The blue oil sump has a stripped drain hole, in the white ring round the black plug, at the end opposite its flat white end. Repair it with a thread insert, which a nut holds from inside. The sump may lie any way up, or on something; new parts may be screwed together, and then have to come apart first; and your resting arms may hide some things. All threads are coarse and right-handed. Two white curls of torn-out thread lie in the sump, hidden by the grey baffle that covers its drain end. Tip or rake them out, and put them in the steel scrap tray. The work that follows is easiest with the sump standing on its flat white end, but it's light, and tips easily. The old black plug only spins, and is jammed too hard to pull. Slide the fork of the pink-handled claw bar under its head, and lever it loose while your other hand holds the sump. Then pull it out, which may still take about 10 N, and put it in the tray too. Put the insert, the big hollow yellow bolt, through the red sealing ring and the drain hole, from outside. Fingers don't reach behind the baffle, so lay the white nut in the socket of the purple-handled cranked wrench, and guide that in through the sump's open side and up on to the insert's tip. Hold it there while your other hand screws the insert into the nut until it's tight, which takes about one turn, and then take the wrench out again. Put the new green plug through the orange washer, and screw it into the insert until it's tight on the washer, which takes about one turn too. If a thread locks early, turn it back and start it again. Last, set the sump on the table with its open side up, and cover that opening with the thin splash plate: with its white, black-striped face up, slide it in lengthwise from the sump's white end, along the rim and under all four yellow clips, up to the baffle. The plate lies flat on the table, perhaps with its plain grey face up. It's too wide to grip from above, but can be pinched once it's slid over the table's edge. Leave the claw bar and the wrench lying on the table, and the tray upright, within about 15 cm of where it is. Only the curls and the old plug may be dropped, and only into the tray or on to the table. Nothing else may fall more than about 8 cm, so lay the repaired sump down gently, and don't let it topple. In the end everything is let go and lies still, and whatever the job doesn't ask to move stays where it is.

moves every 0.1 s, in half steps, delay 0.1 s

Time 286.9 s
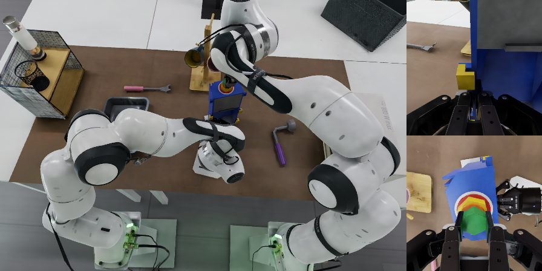C566 R522686382501600500491500400031e584630282 L508738377477534591597500525006e432639300

R496502500500608504490
R496502502500564504490
R496502502500532506490
R496504502500518506490
R500500500500500500490
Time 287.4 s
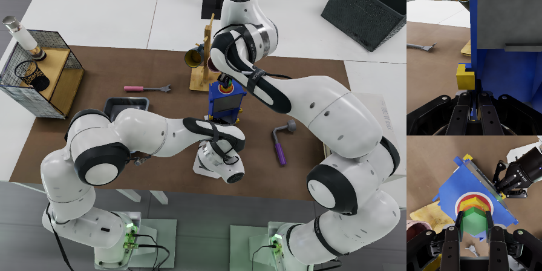C566 R522686382502600500450501413031e584630281 L508738377477534591597500525006e432639300

R500500500500500500490
hold
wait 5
R500500500500500500530
R500500500500500500530
R500500500500500500530
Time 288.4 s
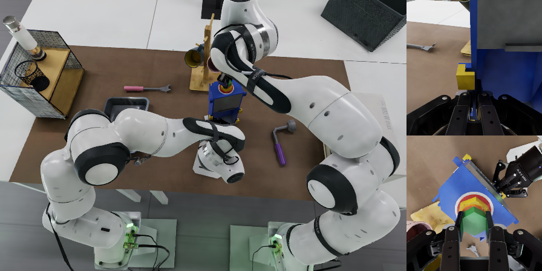C566 R522686382502600500450501414039e584630281 L508738377477534591597500525006e432639300

R500500502500500500521
R500500502500500500512
hold
hold
hold
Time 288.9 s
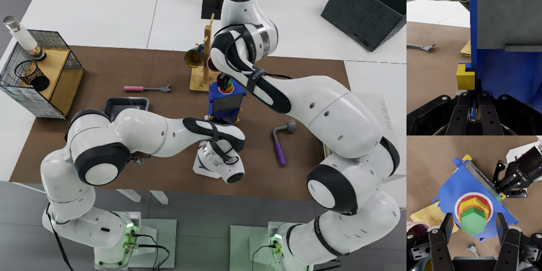C566 R522686382502600500450501414060e584630281 L508738377477534591597500525006e432639300

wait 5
R498500502500456500500
R500498502498412500500
R500498502498380500500
R498498500498364500500
R500498502498358500500
R500498502496354500500
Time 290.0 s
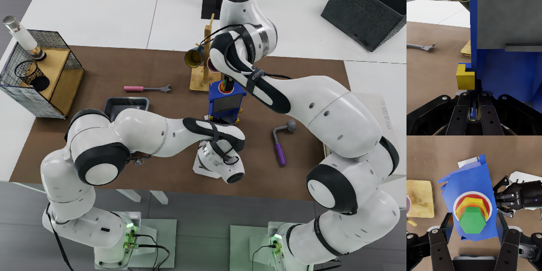C566 R522686382502600500516500401060e584630282 L508738377477534591597500525006e432639300

R502498502496352500500
R502498502496352500500
R502498502496352500500
R502498502498352500500
R502498502498352500500
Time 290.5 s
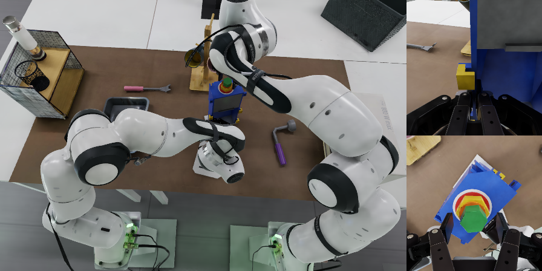C566 R522686382502600500590498456060e584630282 L508738377477534591597500525006e432639300

R502498502498352500500
R502500502498352500500
R502500500498352498500
R502502500498352498500
R502502500498352500500
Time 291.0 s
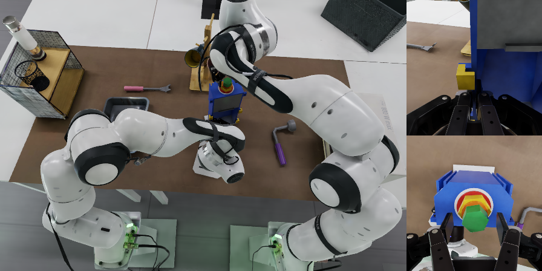C566 R522686382502600499588499548060e585630283 L508738377477534591597500525006e432639300

R504502500498352500500
R504502502500352500500
R504502502500352500500
R502502500500352500500
R502502500500352500500
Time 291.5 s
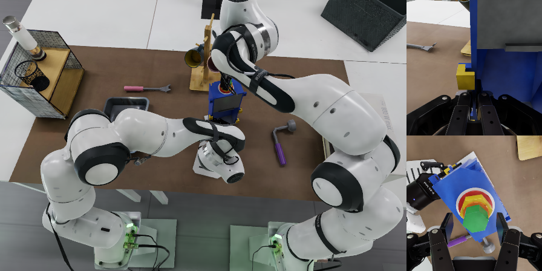C566 R522685382502600498512501599060e586630283 L508738377477534591597500525006e432639300

R502504502502352500500
R502504502502396500500
R500504502502440500500
R498504502504472502500
R498504502504486502500
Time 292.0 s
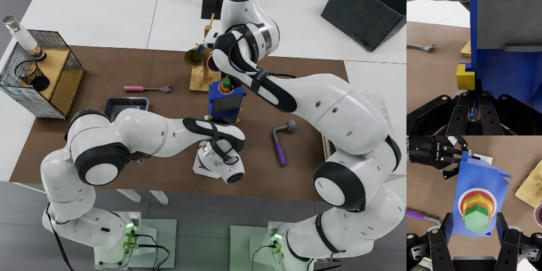C566 R522685382502600498453503588060e587630283 L508738377477534591597500525006e432639300

R498504502504494502500
R498502504
R498502504
hold
hold
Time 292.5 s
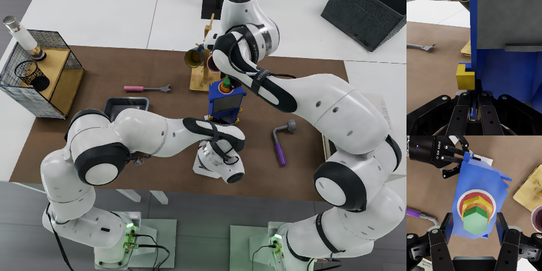C566 R522686382501600499450502587060e587630283 L508738377477534591597500525006e432639300

R504498500
R504496498
R504496498
hold
hold
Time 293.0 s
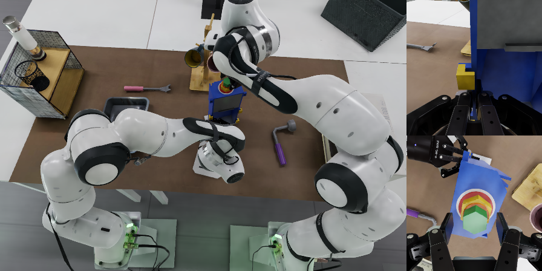C566 R522686382502600500450501587060e587630282 L508738377477534591597500525006e432639300

hold
hold
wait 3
R498500500500500500460
R498502500500500500460
R498502500500500500460
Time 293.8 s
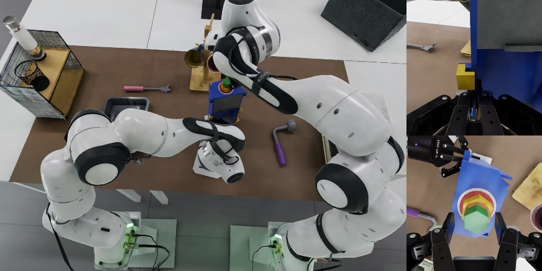C566 R522686382502600500450501587046e587629282 L508738377477534591597500525006e432639300

R498502500500500500460
R498500500500500500464
R500502498498500498469
R500502498498500498469
R500502498498500498469
